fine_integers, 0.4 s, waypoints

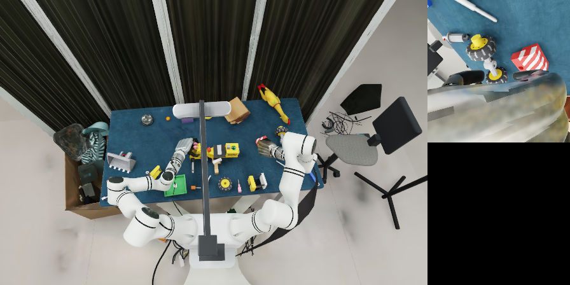R 415 -333 134, 35 -49 -80, 34 86 -38, 41, tips -7 86 128, -20 122 150, -18 82 83, -33 77 73, -53 77 67. L 440 58 100, 2 -69 -72, 100 2 1, 45, tips -4 88 142, 13 128 162, 19 77 104, 39 77 99, 54 76 80. Camera -154 7 1356, 45 -3 -89, -6 -100 0
41470,-33280,13404,3501,26066,-6377,4128,-720,8620,12824,-1962,12167,14982,-1803,8217,8261,-3260,7732,7307,-5252,7722,6743,44007,5840,10015,17526,17860,-6992,4461,-372,8800,14155,1289,12837,16168,1950,7677,10445,3900,7694,9867,5419,7562,8044

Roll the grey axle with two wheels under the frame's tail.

40068,-37020,11133,862,25776,-6626,4876,-719,8620,12823,-1963,12137,14976,-1803,8217,8261,-3260,7732,7307,-5252,7722,6743,44014,5855,10032,17524,17858,-6999,0,-372,8797,14158,1291,12819,16165,1950,7677,10445,3897,7692,9859,5418,7562,8042
